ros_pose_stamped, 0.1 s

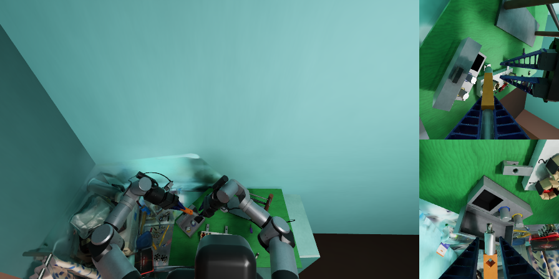R 434 85 183, 0 47 -88, -100 0 0, 29. L 434 175 227, 0 -70 -72, 0 -72 70, 14. Camera -65 0 1267, 71 3 -71, 2 -100 -2
right_pose: {position: {x: 0.4339, y: 0.0846, z: 0.1834}, orientation: {x: -0.686, y: 0.685, z: 0.173, w: 0.173}}
right_gripper: {position: 0.0294}
left_pose: {position: {x: 0.4338, y: 0.1749, z: 0.2270}, orientation: {x: 0.926, y: 0.000, z: -0.001, w: 0.377}}
left_gripper: {position: 0.0140}

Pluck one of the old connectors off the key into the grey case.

right_pose: {position: {x: 0.4353, y: 0.0902, z: 0.1743}, orientation: {x: -0.687, y: 0.685, z: 0.170, w: 0.173}}
right_gripper: {position: 0.0283}
left_pose: {position: {x: 0.4356, y: 0.1752, z: 0.2298}, orientation: {x: 0.925, y: 0.000, z: 0.001, w: 0.381}}
left_gripper: {position: 0.0000}
